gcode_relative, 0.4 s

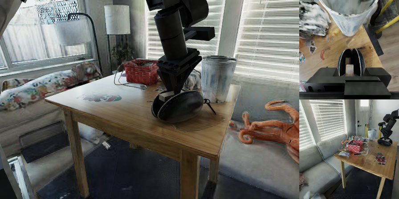R 456 -154 72, 38 -4 -92, -13 -99 -1, 21. Camera 105 -440 244, 62 67 -40, 73 -68 -1

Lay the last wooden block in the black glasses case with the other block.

G91 G1 X5.0 Y-0.7 Z-10.7 A0.0 B0.0 C0.0 S0.0
